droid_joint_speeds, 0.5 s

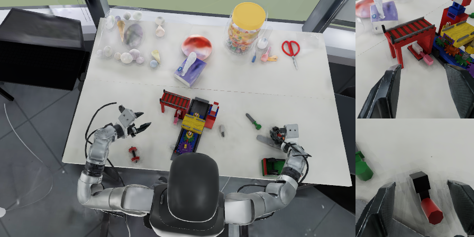R joints -30 -58 6 48 36 15 41, 348 -380 27, 79 13 -59, 17 -99 1, 56. L joints -6 61 21 -21 -49 39 -44, 296 178 159, 63 -68 -38, -73 -68 0, 45. Camera -41 37 993, 39 2 -92, 9 -100 2

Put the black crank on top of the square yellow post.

[-0.24, 0.11, 0.08, 0.39, -0.13, -0.18, 0.08, 0.36, 0.00, 0.00, 0.00, 0.00, 0.00, 0.00, 0.00, 0.46]
